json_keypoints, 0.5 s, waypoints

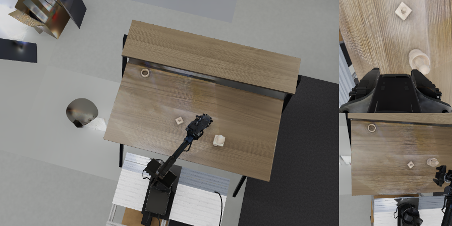R 241 -113 142, -1 0 -100, 98 -21 -1, 48. Camera 10 -38 1368, 21 6 -98, 22 -97 -1
{"arm": {"points": [241.5, -113.1, 262.0, 207.7, -106.3, 142.1, 274.0, -120.5, 141.8]}}

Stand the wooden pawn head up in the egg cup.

{"done": true}
